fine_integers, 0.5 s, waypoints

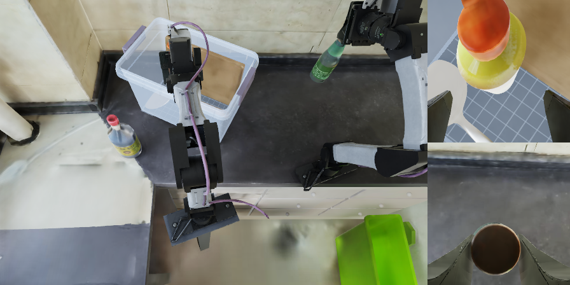R 263 -294 357, 82 -24 -52, -29 -96 -2, 34. L 440 143 172, 82 -15 -55, -19 -98 -2, 74. Camera -168 275 895, 40 -17 -90, -35 -94 2
26283,-29415,35719,26047,-3957,14641,3351,43983,14346,17222,26897,-2710,14494,7445

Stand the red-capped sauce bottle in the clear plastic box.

29964,-21521,41925,27112,-1219,16017,0,42299,16781,26180,26807,-1385,15948,6742
